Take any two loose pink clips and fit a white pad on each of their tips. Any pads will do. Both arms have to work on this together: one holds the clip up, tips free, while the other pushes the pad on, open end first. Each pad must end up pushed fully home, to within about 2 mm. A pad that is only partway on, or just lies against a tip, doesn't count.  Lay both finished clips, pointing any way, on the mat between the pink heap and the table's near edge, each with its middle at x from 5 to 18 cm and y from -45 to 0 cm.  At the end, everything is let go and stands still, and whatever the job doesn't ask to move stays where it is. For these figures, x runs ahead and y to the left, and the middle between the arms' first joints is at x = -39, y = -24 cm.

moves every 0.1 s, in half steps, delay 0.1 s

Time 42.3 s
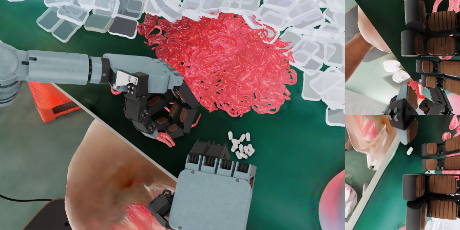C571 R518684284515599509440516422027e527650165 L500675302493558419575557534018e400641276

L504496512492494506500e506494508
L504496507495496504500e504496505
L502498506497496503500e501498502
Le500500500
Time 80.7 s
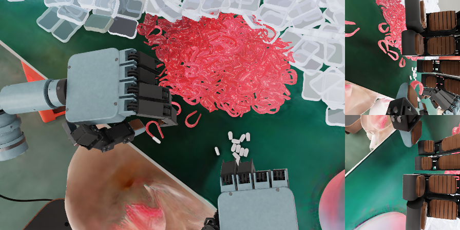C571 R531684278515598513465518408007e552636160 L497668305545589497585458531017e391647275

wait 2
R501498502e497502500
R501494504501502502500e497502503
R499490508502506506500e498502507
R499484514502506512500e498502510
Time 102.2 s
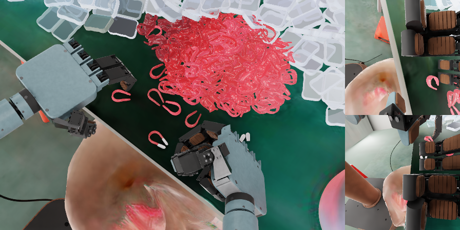C571 R506675291414551493463429440018e544637179 L471687320498600495549506587085e381642242

L501500494e493506504
Le489508506
L502500496497502500500
L501502494
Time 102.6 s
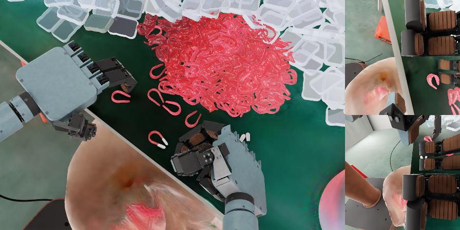C571 R506675291414551493463429440018e544637179 L471687319498600494549506587085e380642242

L499500496
L499500496
L499502496500502500500
L499500496
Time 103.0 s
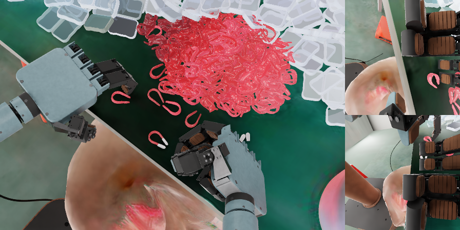C571 R506675291414551493463429440018e544637179 L471687318497600494550506586086e379642242

L499500496
L499500496
L499502496
hold
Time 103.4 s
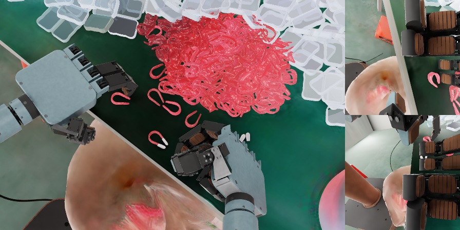C571 R506675291414551493463429440018e544637179 L471687317497600494550506586086e378643242

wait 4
L503498503
L504494507
L502476506
L500460503
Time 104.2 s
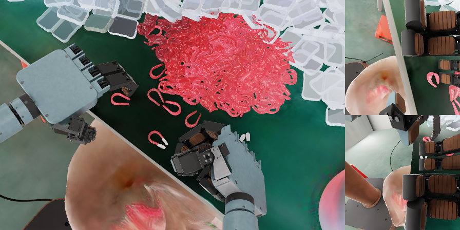C571 R506675291414551493463429440018e544637179 L471686317497600493550507586086e378643242

L500474500
L500492500
hold
hold
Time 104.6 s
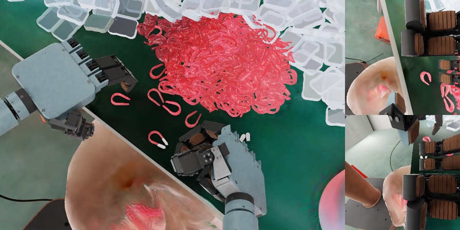C571 R506675291414551493463429440018e544637179 L471681317497600494550507586086e377644243

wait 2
L507502502502502496500e501502504
L521504506506506488500e504506512
L527504511508506481500e508508519
L527502517508506475500e509510524
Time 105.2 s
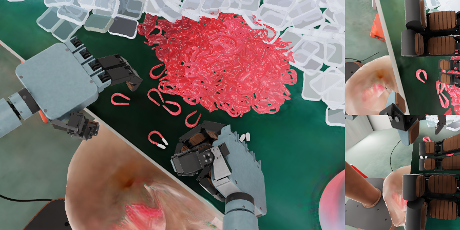C571 R506675291414551493463429440018e544637179 L474681318504600497553501585086e378644245

L521500516507504477500e509510524
L509502514504500486500e505506516
L502500506501500494500e502502506
hold
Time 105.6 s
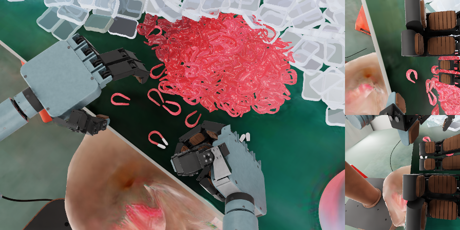C571 R506675291414551493463429440018e544637179 L477682321517598500554490583086e379646248

hold
hold
hold
L501502502500500500460
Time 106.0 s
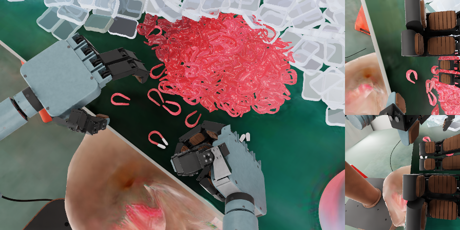C571 R506675291414551493463429440018e544637179 L477682321517598501554490583086e379646248

L501504502500500500460
L500504500500500500487
L500504500502500499492
hold
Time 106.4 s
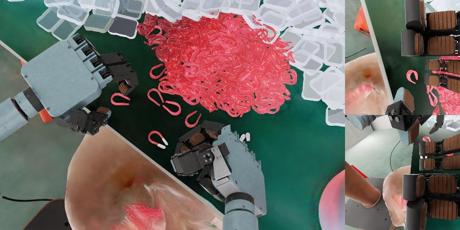C571 R506675291414551493463429440018e544637179 L477682321517598501554490583037e379646249

hold
hold
hold
L500506510e502504509
L500516526e505510525
